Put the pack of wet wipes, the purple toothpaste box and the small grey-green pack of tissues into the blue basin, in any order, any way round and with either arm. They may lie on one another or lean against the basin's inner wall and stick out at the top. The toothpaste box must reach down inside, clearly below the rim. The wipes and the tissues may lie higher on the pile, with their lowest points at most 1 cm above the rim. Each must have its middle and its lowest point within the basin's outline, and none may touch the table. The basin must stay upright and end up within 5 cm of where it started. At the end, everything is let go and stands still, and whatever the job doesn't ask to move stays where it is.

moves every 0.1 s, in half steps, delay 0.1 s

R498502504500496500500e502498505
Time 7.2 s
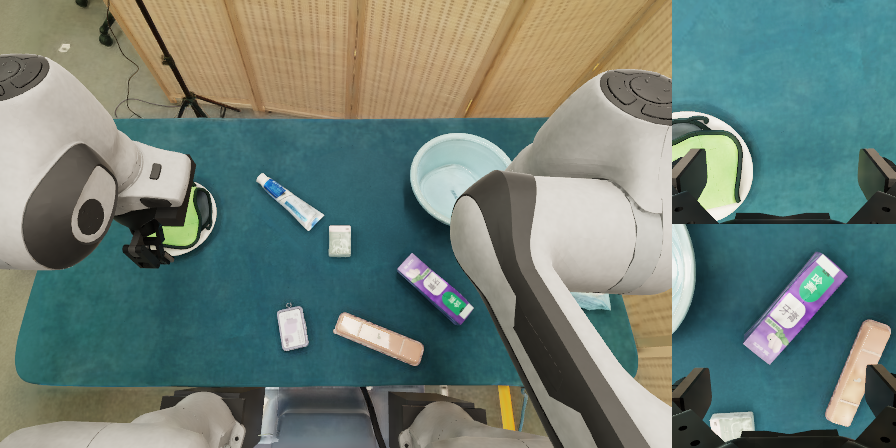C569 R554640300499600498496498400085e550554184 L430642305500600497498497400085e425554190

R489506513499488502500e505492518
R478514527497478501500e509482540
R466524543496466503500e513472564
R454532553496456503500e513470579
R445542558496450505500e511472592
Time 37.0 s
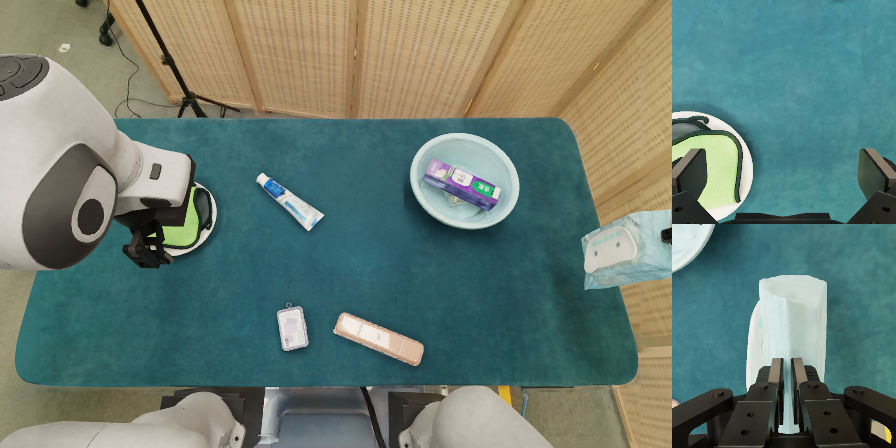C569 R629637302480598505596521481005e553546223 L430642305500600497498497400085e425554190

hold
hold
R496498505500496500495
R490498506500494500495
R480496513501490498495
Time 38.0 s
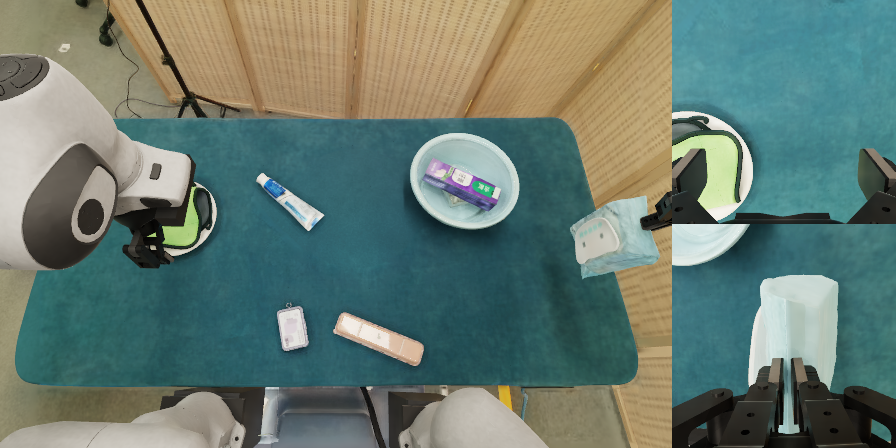C569 R619635309482598503598518503005e550546221 L430642305500600497498497400085e425554190

R455498529503476493495
R456498527503476495495
R456498527503476495495
R457500530503476495495
R455500529503476495495
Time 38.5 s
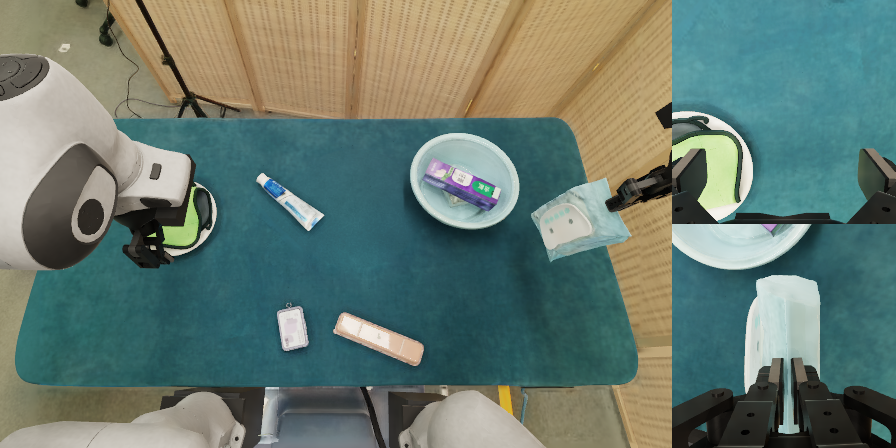C569 R605635318487599503595512529005e546546220 L430642305500600497498497400085e425554190

R455500529503476495495
R457500530503474495495
R455500529501474494495
R455500529501474494495
R457500530501474494495
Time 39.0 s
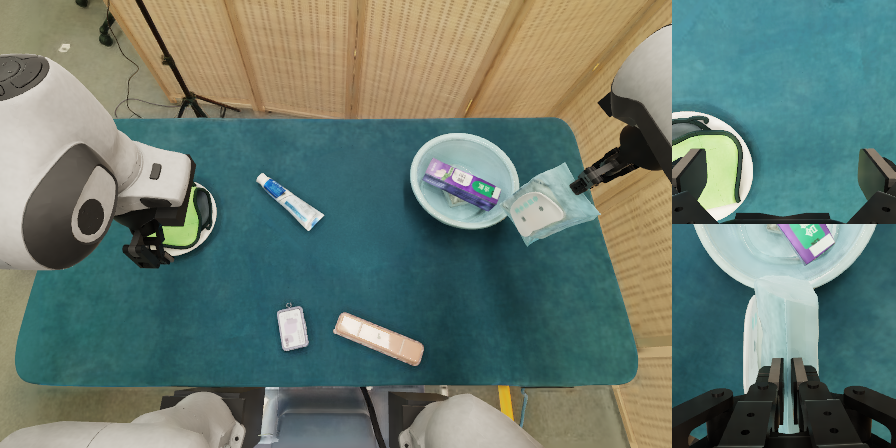C569 R593635326491600502585507552005e545546220 L430642305500600497498497400085e425554190

R458500531502474496495
R458500531500474496495
R457500533500474496495
R456500532501474494495
R456500532501474494495
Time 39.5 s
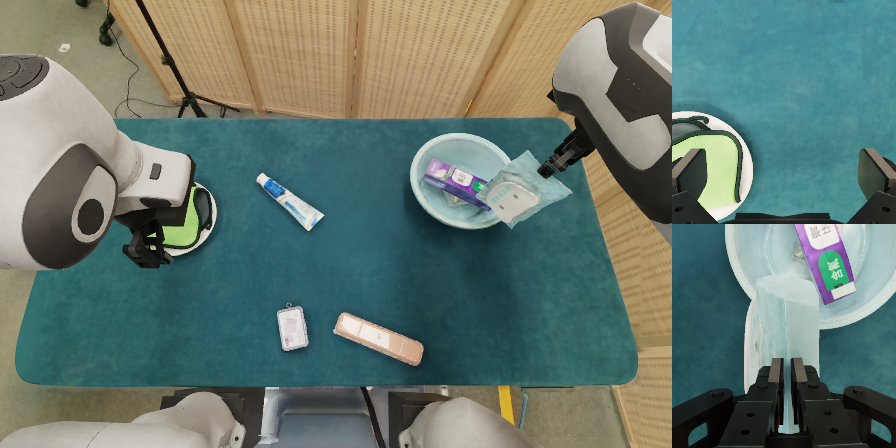C569 R582635333494600501572504569005e545547222 L430642305500600497498497400085e425554190

R458500531500474496495
R457500533500474496495
R457500535500474496495
R462506528498478495495
R465512526500480496495
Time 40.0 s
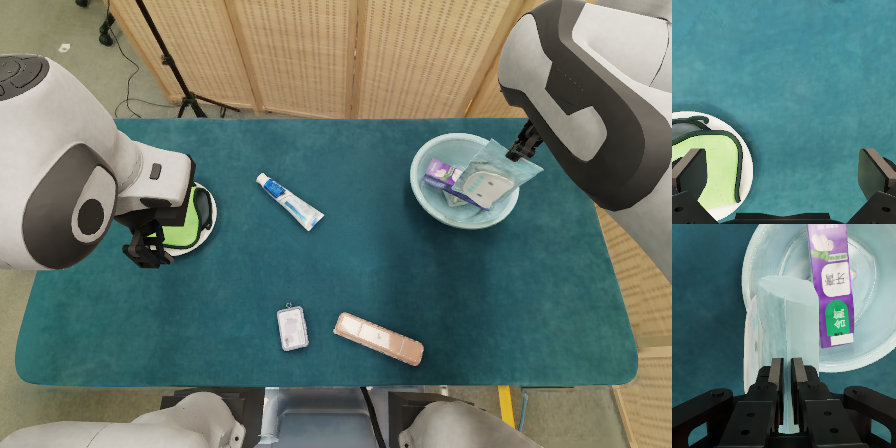C569 R569636341498600500552501585005e546547226 L430642305500600497498497400085e425554190

R477526520499484497495
R481534517499488497495
R490546511499492497495
R497550507
R503554504
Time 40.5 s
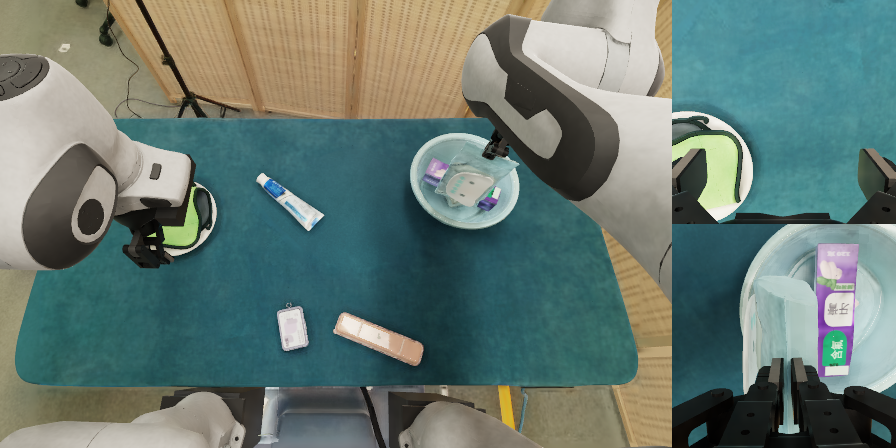C569 R566645344499600500545501589005e549547231 L430642305500600497498497400085e425554190

R505552509
R509544518
R513538524498500499495
R517526533497500501495
R520520541495500502495
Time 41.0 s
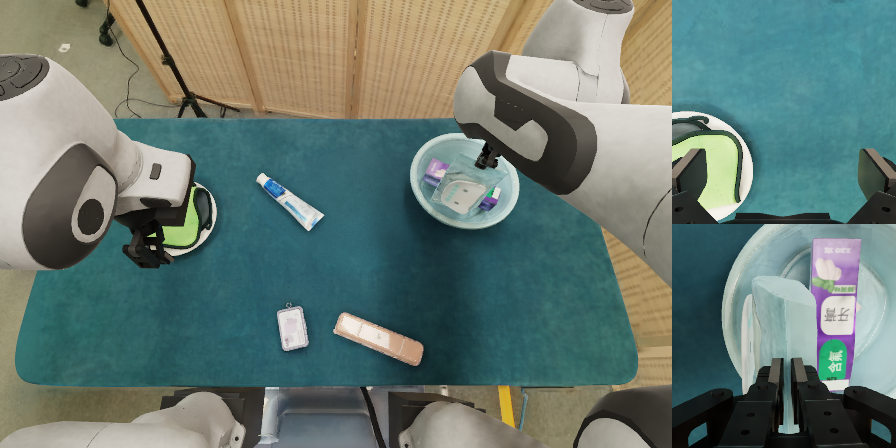C569 R568657350499600499545502589005e554550241 L430642305500600497498497400085e425554190

R526514548495500502495
R526512548492500503495
R525512550492500503495
R525516550489500504495
R524522547488500506495
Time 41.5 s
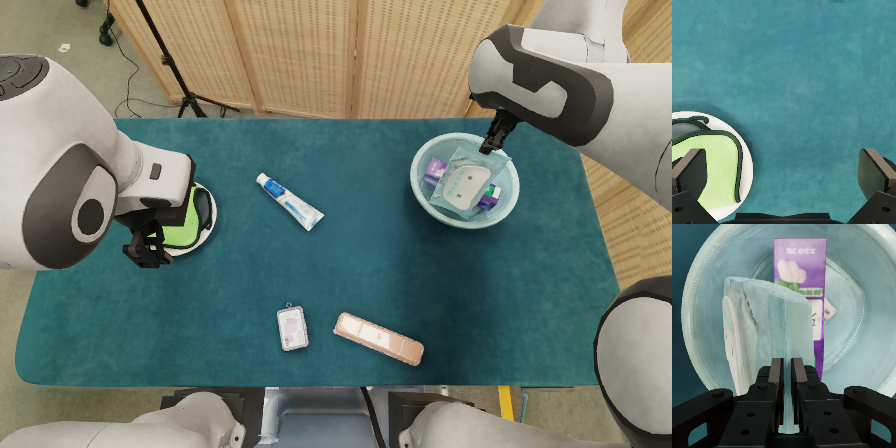C569 R574661361495600491545510589005e564556255 L430642305500600497498497400085e425554190

R523526544488500506495
R522530542488500506495
R518532540487500505495
R517538537486500506495
R517542537486500506495
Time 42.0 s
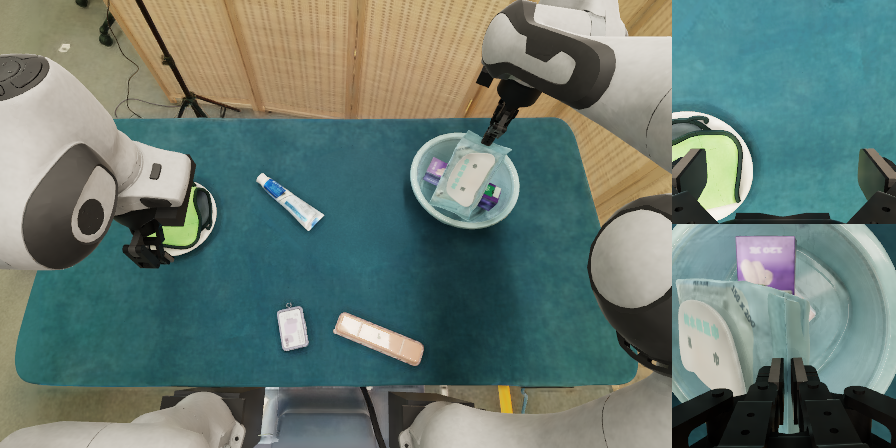C569 R579670371489597480544522587005e571568270 L430642305500600497498497400085e425554190

R517540530488500506495
R513534524491500505495
R509526518492498503495
R505512509
R505512509496500500495
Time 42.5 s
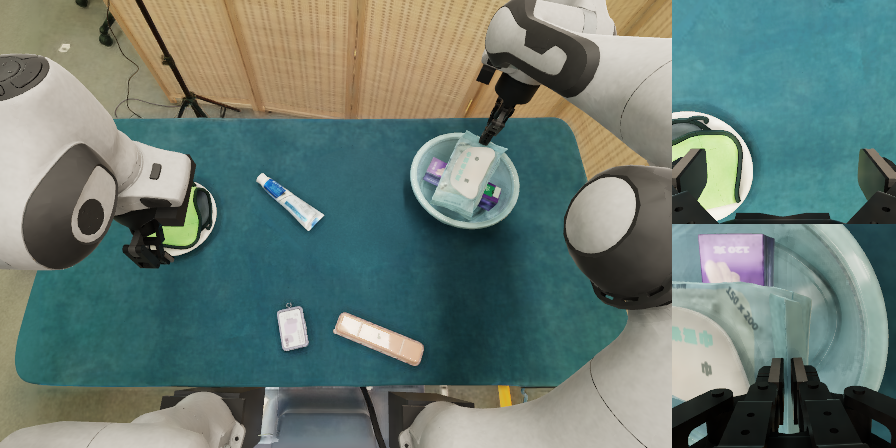C569 R581677376486595473543530585005e575578280 L430642305500600497498497400085e425554190

R505514507497502501495
R507516508496500503495
R505518507496500503495
R503510504
R502508505497500501495
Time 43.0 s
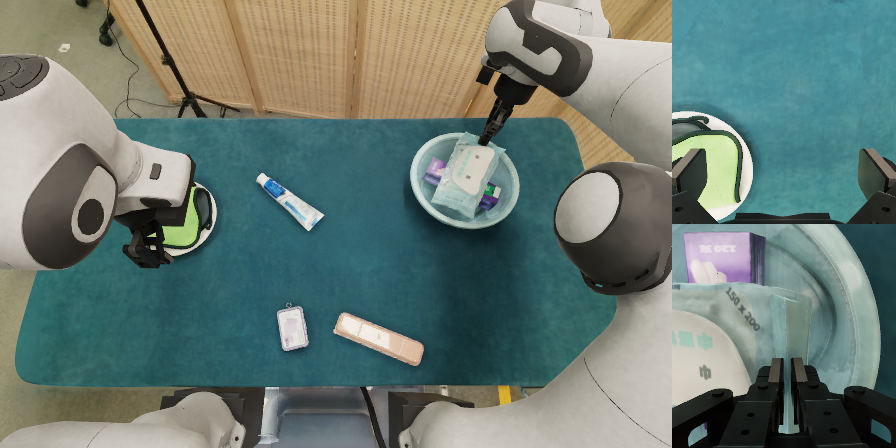C569 R582680377485595471542533585005e576583283 L430642305500600497498497400085e425554190

R504512506
R505512507497500501495
R505508504
R502502501
hold
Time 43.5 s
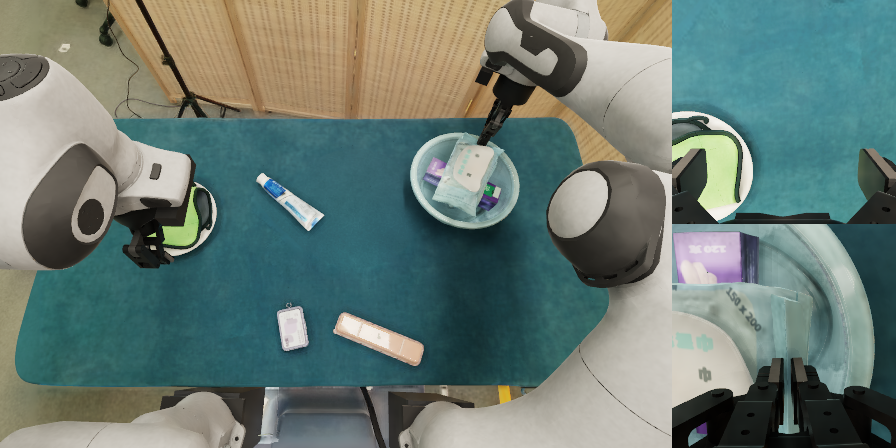C569 R582682378484594470542534584005e577585284 L430642305500600497498497400085e425554190

hold
hold
R503500499498500499516
R503498499498500499516
R502496501500500500515
R497496501499500502506
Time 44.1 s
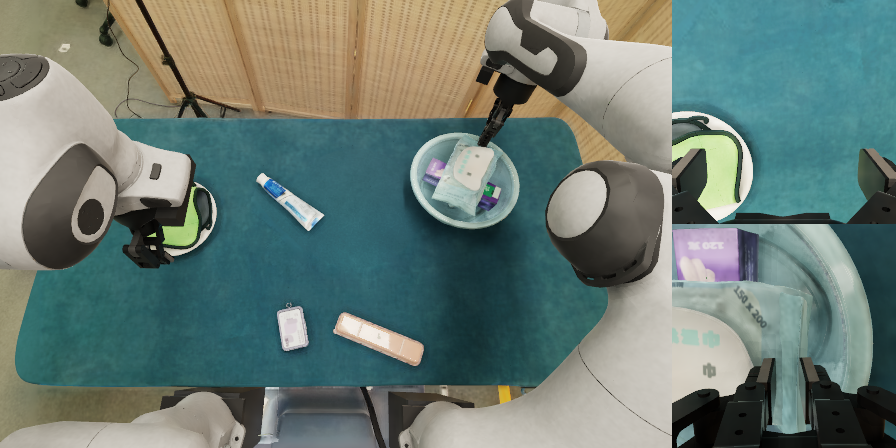C569 R583682378485594470542534584021e576585284 L430642305500600497498497400085e425554190

R502466505
R506434514
R504400502
R495392482
R491390464
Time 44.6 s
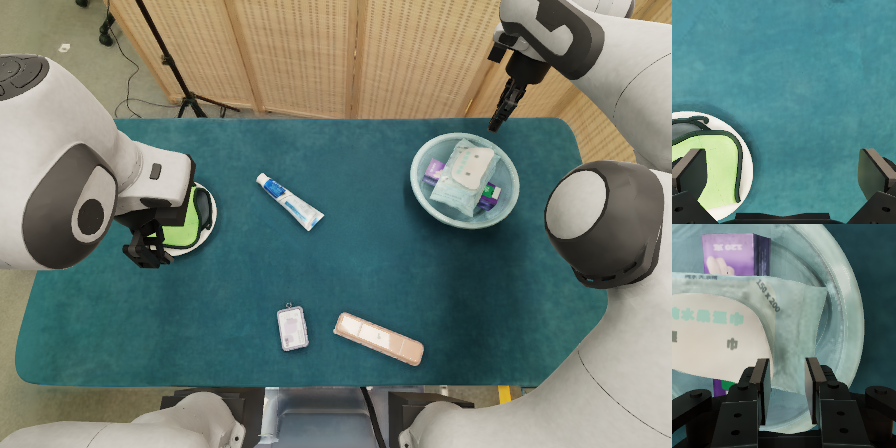C569 R584664378485594469542534584021e575582283 L430642305500600497498497400085e425554190

R490392462
R494442475
R497488492
R499520502
R499512502
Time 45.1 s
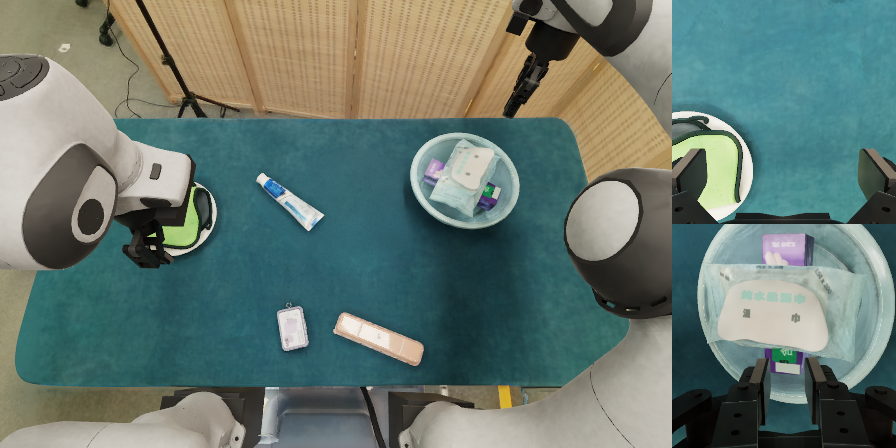C569 R583651374484594469542535584021e573574277 L430642305500600497498497400085e425554190

R500496500
R498496499
hold
R500504500
hold
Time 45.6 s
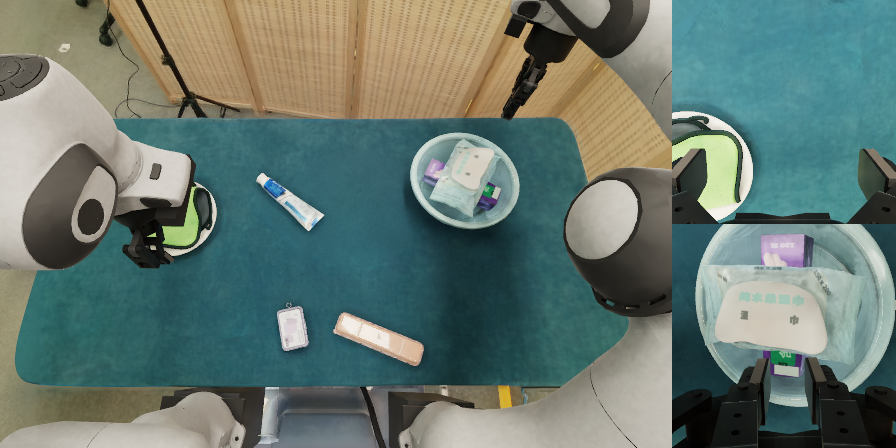C569 R583650374484594469542535584021e574575277 L430642305500600497498497400085e425554190

hold
hold
hold
hold
hold
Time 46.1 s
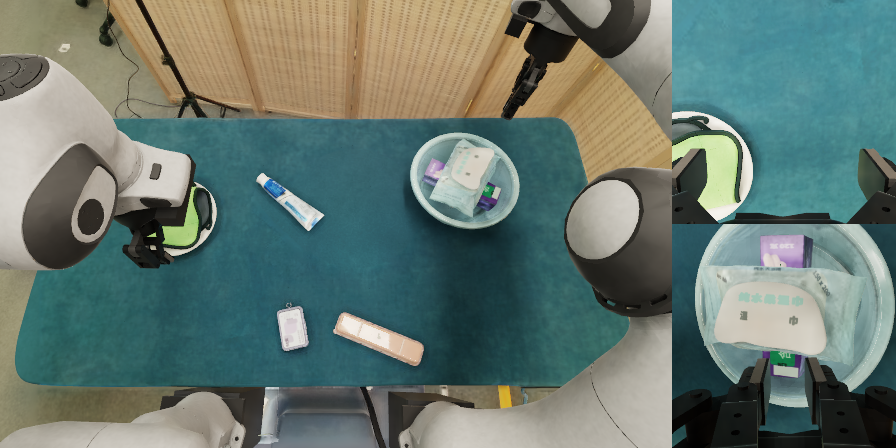C569 R583650374484594469542535584021e574575277 L430642305500600497498497400085e425554190

hold
hold
hold
hold
hold
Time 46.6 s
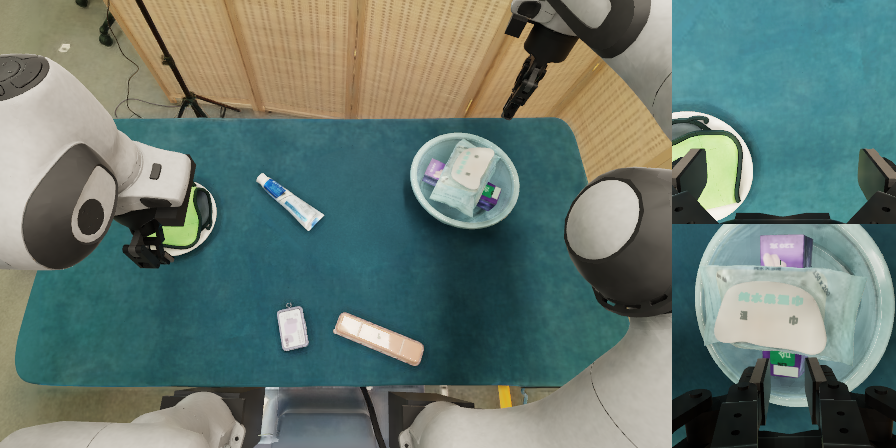C569 R583650374484594469542535584021e574575277 L430642305500600497498497400085e425554190

hold
hold
hold
hold
hold
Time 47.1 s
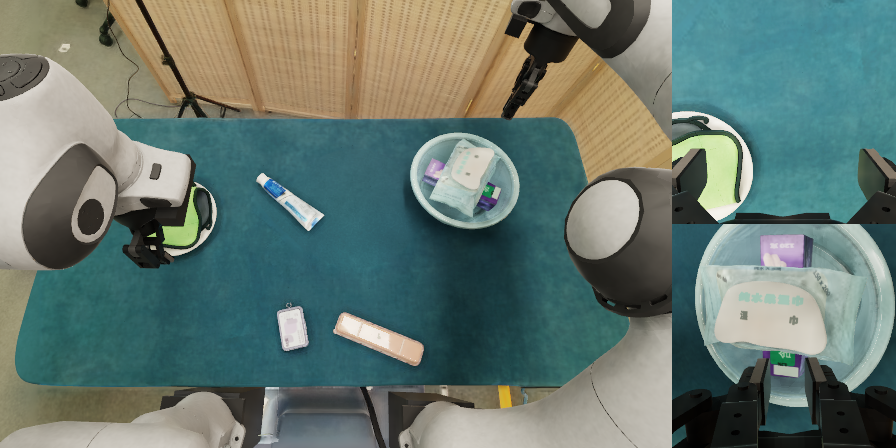C569 R583650374484594469542535584021e574575277 L430642305500600497498497400085e425554190

done
